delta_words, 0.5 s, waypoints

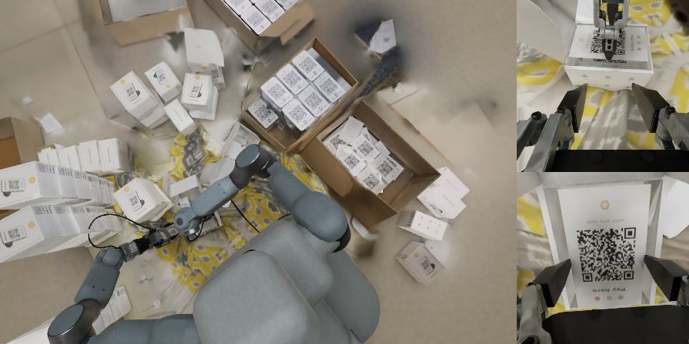R -273 1323 -47, 0 100 -1, 92 0 39, 84. L -387 1273 -100, 67 64 37, 48 0 -88, 50. Camera 1424, 0 99 13, 100 0 0

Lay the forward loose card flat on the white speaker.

R right 1 down 16 near 1 tipaway 0 close 8 L right 0 tipaway 0 open 1
